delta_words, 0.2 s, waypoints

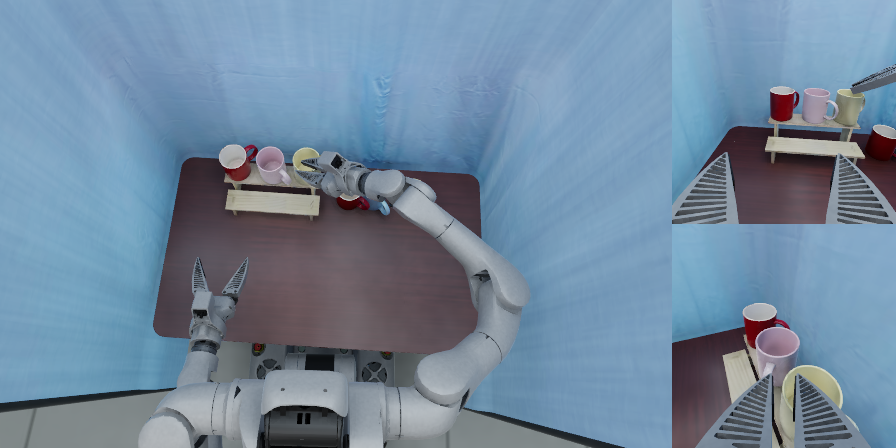R -84 1174 544, -69 58 43, 49 -6 87, 24. L -294 1189 276, 2 38 93, 100 -3 -1, 119. Camera 1412, 1 95 31, 100 -1 0

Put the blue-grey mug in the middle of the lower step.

R right 12 up 8 near 7 tipnear 1 cw 8 tipleft 1 open 1
